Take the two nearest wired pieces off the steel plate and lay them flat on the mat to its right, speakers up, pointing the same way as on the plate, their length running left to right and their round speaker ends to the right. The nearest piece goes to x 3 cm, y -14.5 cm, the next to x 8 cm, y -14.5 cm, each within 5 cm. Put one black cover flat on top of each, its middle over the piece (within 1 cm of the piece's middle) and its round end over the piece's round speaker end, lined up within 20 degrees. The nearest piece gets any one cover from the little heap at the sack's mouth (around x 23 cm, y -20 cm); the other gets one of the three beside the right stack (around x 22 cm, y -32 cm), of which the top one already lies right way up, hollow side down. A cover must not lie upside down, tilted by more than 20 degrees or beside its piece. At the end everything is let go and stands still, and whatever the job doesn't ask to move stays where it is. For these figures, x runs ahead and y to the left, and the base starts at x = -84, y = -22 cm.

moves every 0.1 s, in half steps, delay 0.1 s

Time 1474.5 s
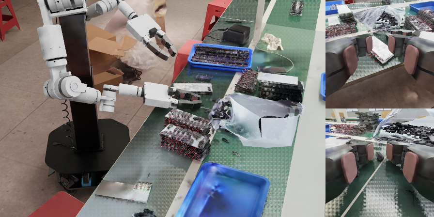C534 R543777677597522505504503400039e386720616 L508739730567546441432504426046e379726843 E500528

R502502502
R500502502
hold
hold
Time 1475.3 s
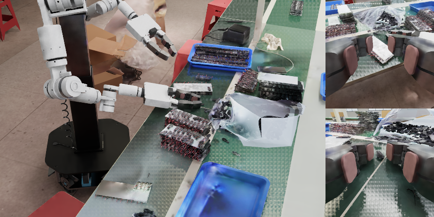C534 R543777678597522504504503400039e386720616 L508739730567546441432504426045e379726843 E500528

hold
hold
hold
hold
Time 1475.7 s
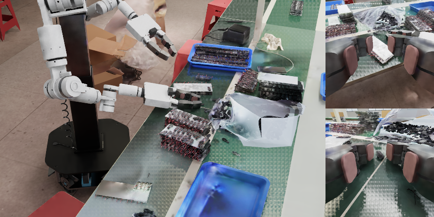C534 R543777678597522504504503400039e386720616 L508739730567546441432504426045e379726843 E500528

hold
hold
hold
hold
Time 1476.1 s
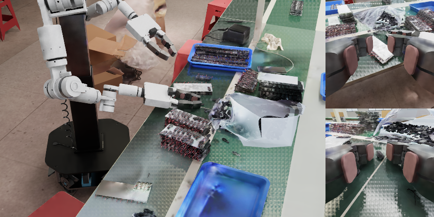C534 R543777678597522504504503400039e386720616 L508739730567546441432504426045e379726843 E500528

hold
hold
hold
hold
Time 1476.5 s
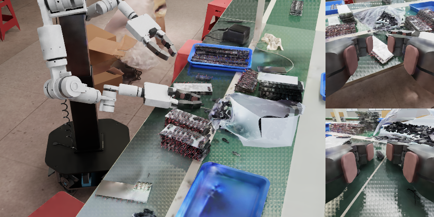C534 R543777678597522504504503400039e386720616 L508739730567546441432504426045e379726843 E500528

hold
hold
hold
hold
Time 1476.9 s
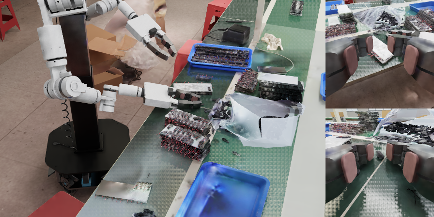C534 R543777678597522504504503400039e386720616 L508739730567546441432504426044e379726843 E500528

hold
hold
hold
hold
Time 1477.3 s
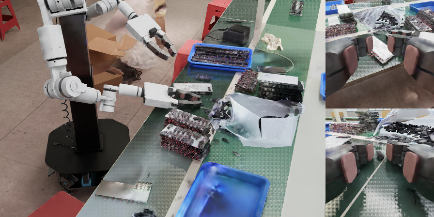C534 R543777678597522504504503400039e386720616 L508739730567546441432504426046e379726843 E500528

hold
hold
hold
hold
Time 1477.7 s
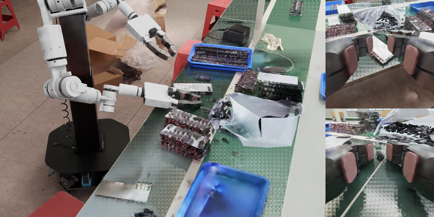C534 R543777678597522504504503400039e386720616 L508739730567546441432504426046e379726843 E500528

hold
hold
hold
hold
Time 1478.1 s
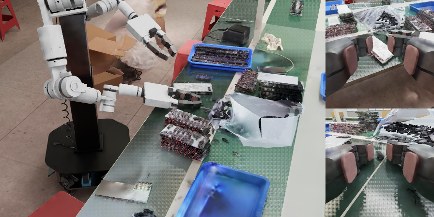C534 R543777678597522504504503400039e386720616 L508739730567546441432504426046e379726843 E500528

hold
hold
hold
hold
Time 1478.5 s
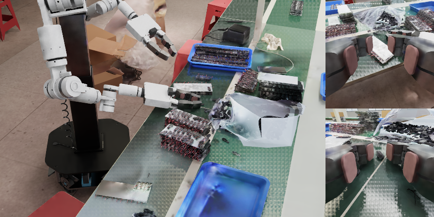C534 R543777678597522504504503400039e386720616 L508739730567546441432504426047e379726843 E500528

hold
hold
hold
hold
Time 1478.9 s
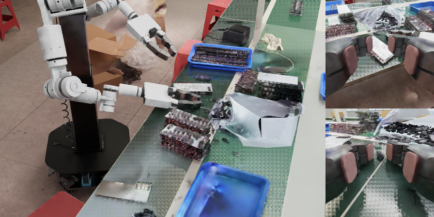C534 R543777678597522504504503400039e386720616 L508739730567546441432504426047e379726843 E500528

hold
hold
hold
hold
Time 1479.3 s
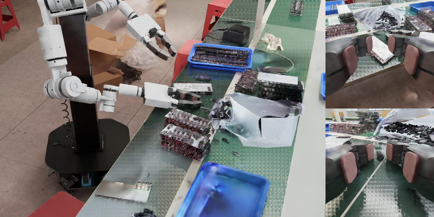C534 R543777678597522504504503400039e386720616 L508739730567546441432504426047e379726843 E500528

hold
hold
hold
hold
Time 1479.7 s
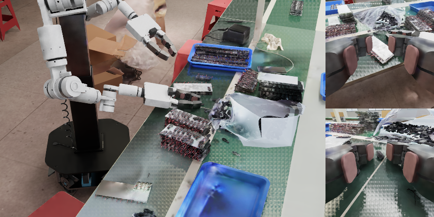C534 R543777678597522504504503400039e386720616 L508739730567546441432504426048e379726843 E500528

hold
hold
hold
hold
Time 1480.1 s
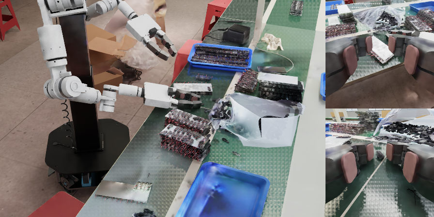C534 R543777678597522504504503400039e386720616 L508739730567546441432504426048e379726843 E500528

hold
hold
hold
hold
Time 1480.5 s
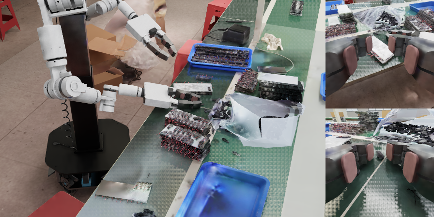C534 R543777678597522504504503400039e386720616 L508739730567546441432504426047e379726843 E500528

hold
hold
hold
hold
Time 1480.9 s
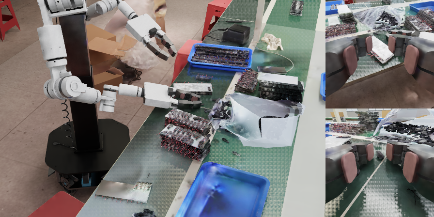C534 R543777678597522504504503400039e386720616 L508739730567546441432504426048e379726843 E500528

hold
hold
hold
hold
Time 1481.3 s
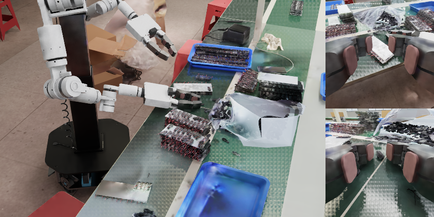C534 R543777678597522504504503400039e386720616 L508739730567546441432504426047e379726843 E500528

hold
hold
hold
hold
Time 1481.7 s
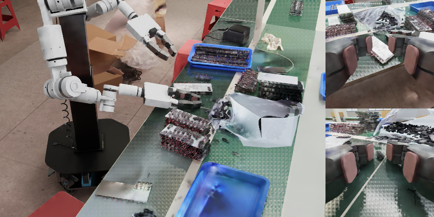C534 R543777678597522504504503400039e386720616 L508739730567546441432504426048e379726843 E500528

hold
hold
hold
hold
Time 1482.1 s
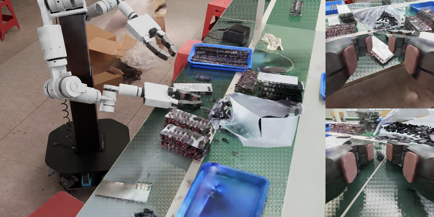C534 R543777678597522504504503400039e386720616 L508739730567546441432504426047e379726843 E500528

hold
hold
hold
hold
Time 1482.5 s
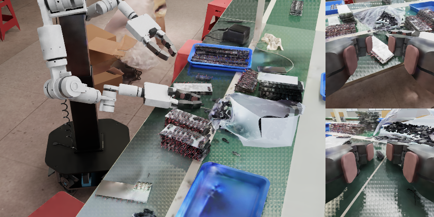C534 R543777678597522504504503400039e386720616 L508739730567546441432504426046e379726843 E500528

hold
hold
hold
hold
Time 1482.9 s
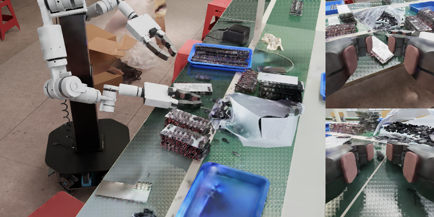C534 R543777678597522504504503400039e386720616 L508739730567546441432504426046e379726843 E500528

hold
hold
hold
hold
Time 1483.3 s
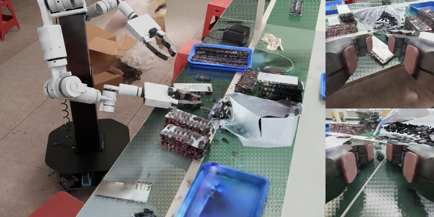C534 R543777678597522504504503400039e386720616 L508739730567546441432504426046e379726843 E500528

hold
hold
hold
hold
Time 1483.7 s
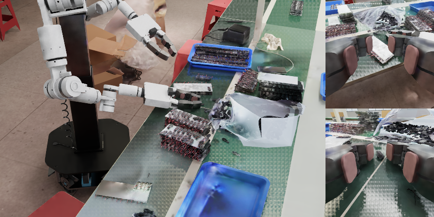C534 R543777678597522504504503400039e386720616 L508739730567546441432504426047e379726843 E500528

hold
hold
hold
hold
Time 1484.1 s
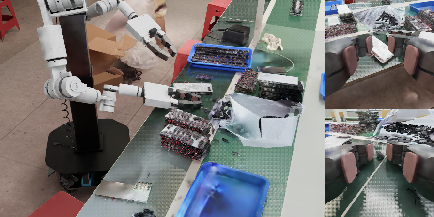C534 R543777678597522504504503400039e386720616 L508739730567546441432504426045e379726843 E500528

hold
hold
hold
hold
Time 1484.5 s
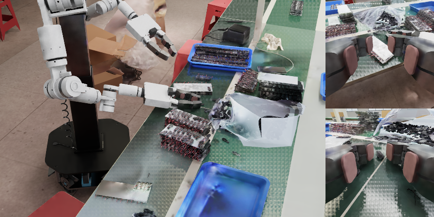C534 R543777678597522504504503400039e386720616 L508739730567546441432504426045e379726843 E500528

hold
hold
hold
hold
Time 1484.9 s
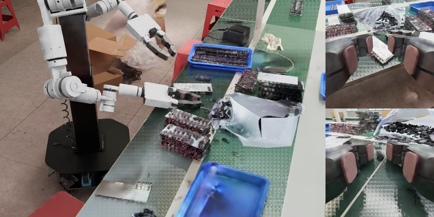C534 R543777678597522504504503400039e386720616 L508739730567546441432504426045e379726843 E500528

R502502500
R504502501
R504502502
R504502501
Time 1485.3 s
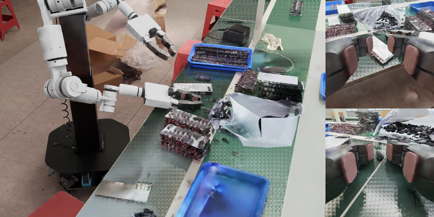C534 R543777677597522504504503400039e386720616 L508739730567546441432504426045e379726843 E500528

R502504500
R500504500
hold
hold
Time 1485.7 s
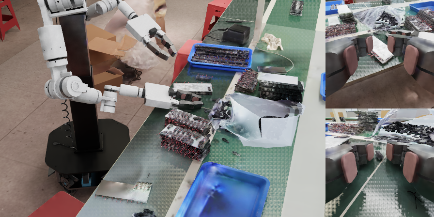C534 R544778677597522504503503400039e386720617 L508739730567546441432504426045e379726843 E500528

hold
hold
hold
hold
